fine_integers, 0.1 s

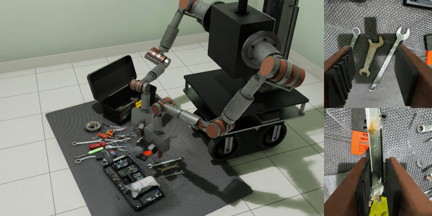R 431 -112 119, 13 13 -98, 75 -66 1, 12. L 419 93 137, 0 1 -100, 40 -92 -1, 37. Camera 871 1412 1381, -28 -78 -56, -94 34 0
43148,-11216,11883,-27915,-12591,-2650,1205,41901,9303,13706,-30655,-6401,-48,3721

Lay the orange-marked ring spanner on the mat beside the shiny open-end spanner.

41266,-5517,12780,-27683,-12759,-2854,0,43721,9409,17203,-29769,-9955,-47,3622
